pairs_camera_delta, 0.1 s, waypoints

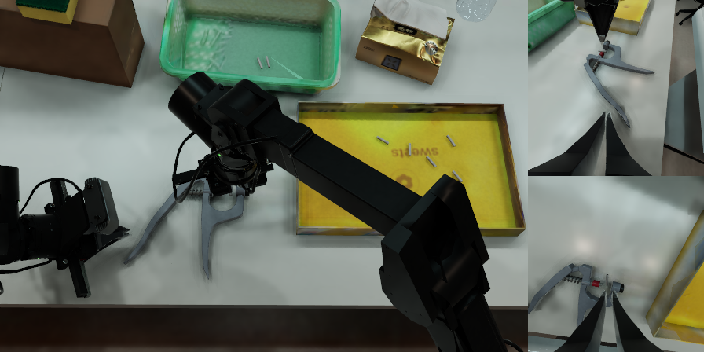R -43 10 871, -6 29 95, 97 -22 13, 9. L -202 81 848, 72 2 70, 32 88 -35, 0. Camera 850, 2 -39 -92

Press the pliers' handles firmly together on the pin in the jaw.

R: position x=-8 y=+32 z=-23 rotation rx=+16.4 ry=-28.3 rz=-20.4 grip=+13 | L: position x=+0 y=+0 z=+0 rotation rx=+0.0 ry=-0.1 rz=+0.0
